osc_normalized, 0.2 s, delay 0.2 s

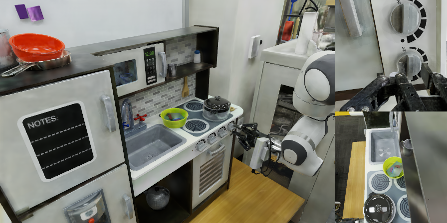R 673 -337 15, 100 1 1, -1 -15 99, 29. Camera 199 424 584, 69 -54 -48, -63 -78 -4

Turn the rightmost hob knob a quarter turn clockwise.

[-0.001, -0.004, 0.001, 0.000, 0.000, 0.000, 0.32]
